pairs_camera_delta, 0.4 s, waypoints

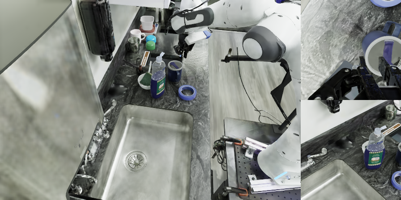R 193 -256 1154, 2 67 74, -86 38 -33, 28. Camera 992, 0 -67 -74

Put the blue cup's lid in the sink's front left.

position x=-3 y=+27 z=+40 rotation rx=+0.2 ry=-0.2 rz=+1.2 grip=+1
